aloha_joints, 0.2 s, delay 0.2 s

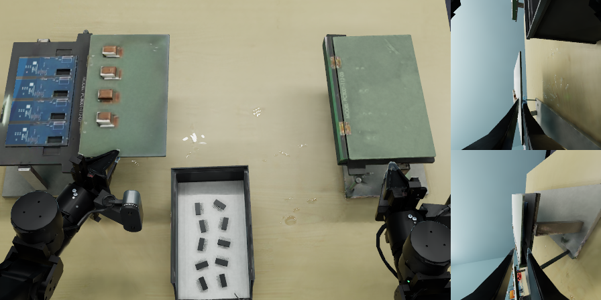R joints 3 55 11 33 2 90, 323 -293 135, 97 1 -23, -23 0 -97, 20. L joints -15 78 22 44 12 90, 363 162 134, 86 -46 -21, -21 6 -98, 6. Camera 2 -23 958, 41 0 -91, -2 -100 -1
[-0.267, 1.360, 0.379, 0.770, 0.217, 1.563, 0.07, 0.053, 0.964, 0.189, 0.571, 0.036, 1.574, 0.22]

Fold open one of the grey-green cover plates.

[-0.265, 1.345, 0.395, 0.710, 0.251, 1.640, 0.23, 0.053, 0.964, 0.189, 0.572, 0.036, 1.574, 0.22]
